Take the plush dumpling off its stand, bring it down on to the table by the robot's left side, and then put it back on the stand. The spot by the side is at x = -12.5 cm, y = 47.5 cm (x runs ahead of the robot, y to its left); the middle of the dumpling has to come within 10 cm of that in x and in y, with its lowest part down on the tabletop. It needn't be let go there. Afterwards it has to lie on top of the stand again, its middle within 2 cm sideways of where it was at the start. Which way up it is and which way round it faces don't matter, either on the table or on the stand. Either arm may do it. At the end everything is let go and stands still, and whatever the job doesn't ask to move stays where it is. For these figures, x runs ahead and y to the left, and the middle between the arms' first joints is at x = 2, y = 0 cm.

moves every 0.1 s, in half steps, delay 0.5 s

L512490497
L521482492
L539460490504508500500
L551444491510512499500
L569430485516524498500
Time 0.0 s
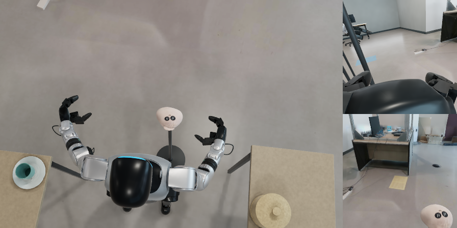C573 R533848342418513556557512581095e524806281 L400844364578519560437523575097e414804298

L582420479520534498500
L598408472524544496500
L611400464526550495500
L618396459526554495500
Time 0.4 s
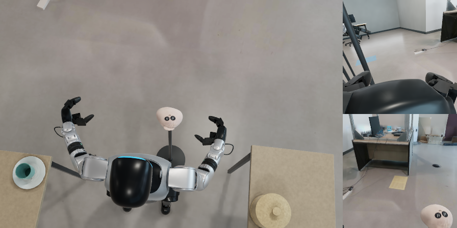C573 R533848342418513556557512581095e524806281 L405840361580519557440523577097e415807291

L622396457528556495500
L622398455525556493500
L622400453526556495500
L622406453526556495500
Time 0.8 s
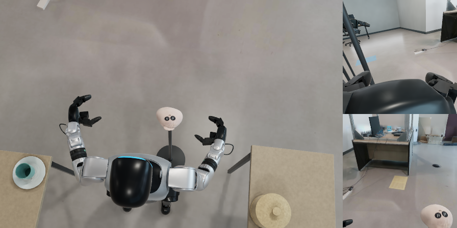C573 R533848342418513556557512581095e524806281 L420826357591512539459513590097e417808283

L624408453526554495500
L614420456518542496500
L606430457512530497500
L591448464504516498500
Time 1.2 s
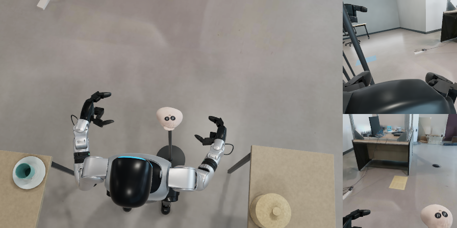C573 R533848342418513556557512581095e524806281 L442808350599506508492498600097e417808282

L579458470500508498500
L560474478
L548484483
L527494491
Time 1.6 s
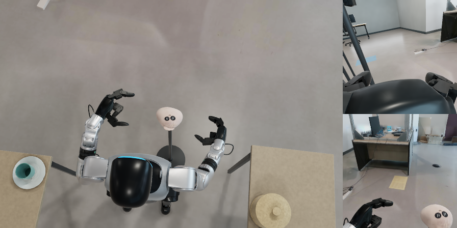C573 R533848342418513556557512581095e524806281 L463793343598505482519485597097e418809288

L512498495
hold
hold
hold
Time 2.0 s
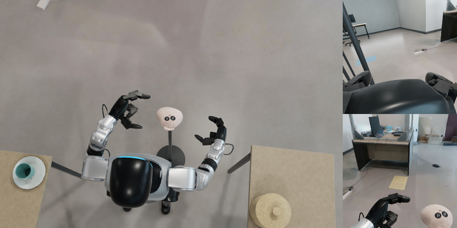C573 R533848342418513556557512581095e524806281 L475787339597504478523485596097e423810294

L510502499
L520506498
L538510494
L548512493500498500500
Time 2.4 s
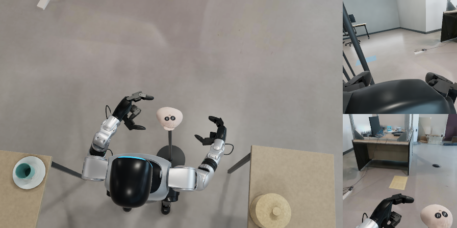C573 R533848342418513556557512581095e524806281 L476787338597505477523485596097e424810294

L557510490
L561508488
L557506488
L551508489
L541506490
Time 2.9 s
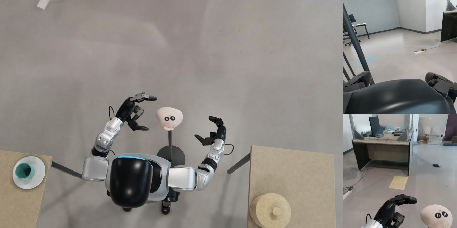C573 R533848342418513556557512581095e524806281 L481788337598504478522485596097e427810294

L537506492
Re500500500 L524502496e507498507
L518500496
L515498494
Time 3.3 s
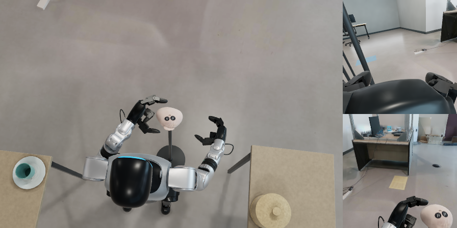C573 R533848342418513556557512581095e524806281 L491789336598504479522484596097e432811295

L514498495500502498460
L508498497500500498460
L506498497502500498464
L504498498502502498478
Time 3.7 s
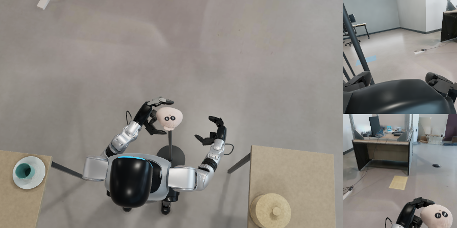C573 R533848342418513556557512581095e524806281 L495790335598506480521484597097e435811296

L504498498500502498485
L502498500500500500486
L502498500500500500486
hold
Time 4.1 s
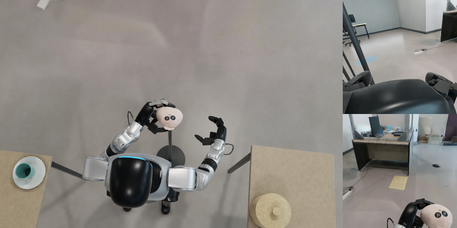C573 R533848342418513556557512581095e524806281 L496790335598505480521484597068e435811296

hold
hold
hold
hold
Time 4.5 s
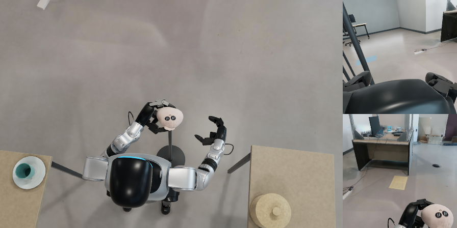C573 R533848342418513556557512581095e524806281 L497790334598505479521484596068e435811296

hold
Re500500500 Le496500504
L498486502
L494470505
L476460523
L460460538
L432478557498492502490
L413492569500486502490
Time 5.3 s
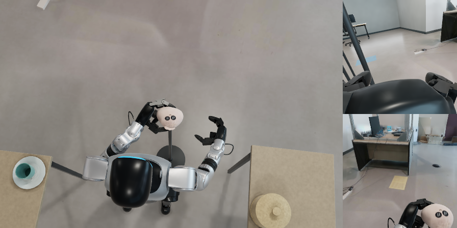C573 R533848342418513556557512581095e524806281 L497789334598506479521483596068e436810298

L389508576505474506490
L378516579511466507490
L365526574511458511490
L361528571513456513490
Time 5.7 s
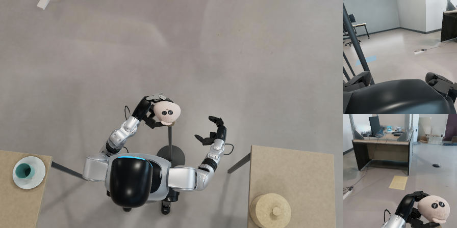C573 R533848342418513556557512581095e524806281 L491782340598506480521483596068e434809303

L352530564514454515490
L349532556512454515490
L344532543510452517490
L340532531508452519490
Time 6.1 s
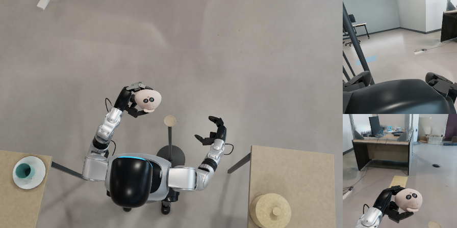C573 R533848342418513556557512581095e524806281 L471786353599512498504481598068e424808301

L337530515506452519490
L335528503504452520490
L336524485502452520490
L334522473500452522490
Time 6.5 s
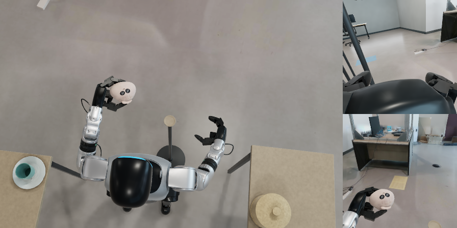C573 R533848342418513556557512581095e524806281 L446793362595520525480476595068e416807293

L338516455496452521490
L341512444494452521490
L348506428492452519490
L351504417490452519490
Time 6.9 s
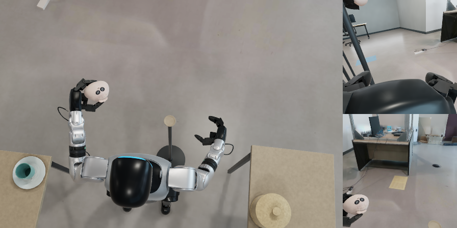C573 R533848342418513556557512581095e524806281 L419801363582530549458472586068e411805285

L359498402488452517490
L368494393486452516490
L381490382485452512490
L388492373483452510490
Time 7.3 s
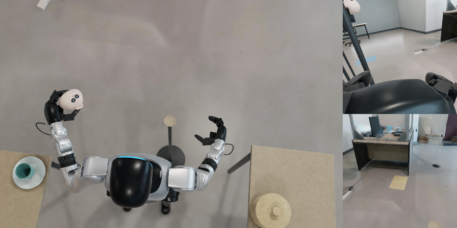C573 R533848342418513556557512581095e524806281 L393806353562540567439472574068e409803275

L401492362481452506490
L410490355480454504490
L426492349480454502490
L435492344480454500490
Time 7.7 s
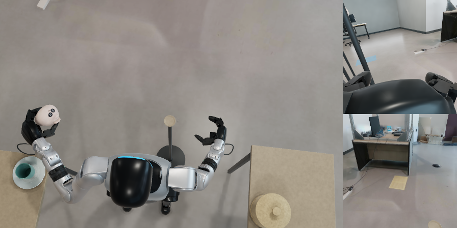C573 R533848342418513556557512581095e524806281 L371808335539552576423473557068e408799265

L451496340480454498490
L459498337477456496490
L469510338479456494490
L475516340479458494490
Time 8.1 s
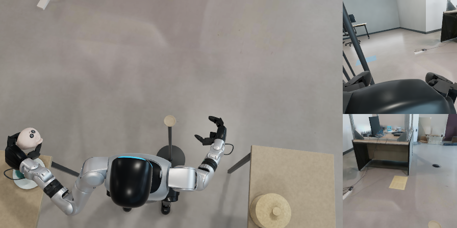C573 R533848342418513556557512581095e524806281 L357810310518562576410479538068e411795256

L483532357483466496490
L488542371484472498490
L491552396486480501490
L495556416490488503490
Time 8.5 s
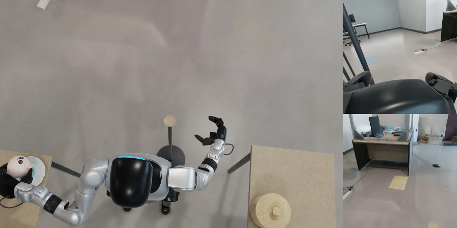C573 R533848342418513556557512581095e524806281 L352813284503571570402489515068e417791248

L494552440492494505490
L495548450492496505490
L490530465493498507490
L491520471495498507490
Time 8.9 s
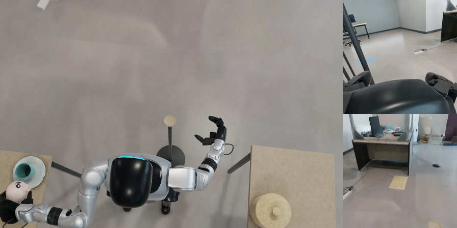C573 R533848342418513556557512581095e524806281 L352824263496576565400495499068e420790246

L489502475494496505490
L490490477494496505490
L490482477494496505490
L490482479494496505490
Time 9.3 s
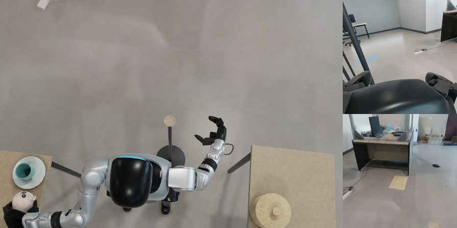C573 R533848342418513556557512581095e524806281 L353836258496576565400496498068e419793249

L488482479494496505490
L488482479494498505490
L492484481496498504490
L495488486
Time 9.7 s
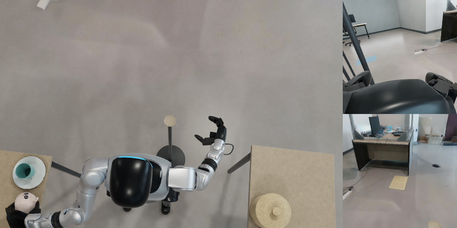C573 R533848342418513556557512581095e524806281 L353838258496576565400496498068e417794250

L495492494
L498496498
hold
L500502498
L500508500
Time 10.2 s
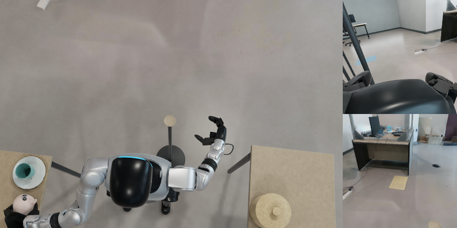C573 R533848342418513556557512581095e524806281 L352837255494577563400494497068e417793250

L500514500
L500518502
L500518504
L502520504
